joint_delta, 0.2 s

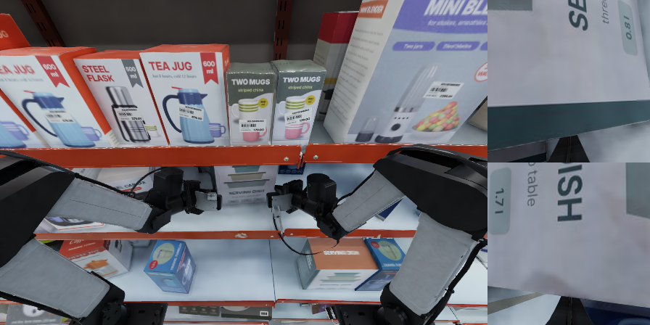R joints 27 104 26 59 -9 -84, 363 -101 397, 76 55 -33, 36 6 93, 0. L joints -22 89 24 35 10 76, 344 139 401, 73 -48 -48, -56 -2 -83, 0. Camera -76 12 883, 77 1 -64, 1 -100 -1

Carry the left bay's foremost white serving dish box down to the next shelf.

R542421429495401513500 L452421445491557478500
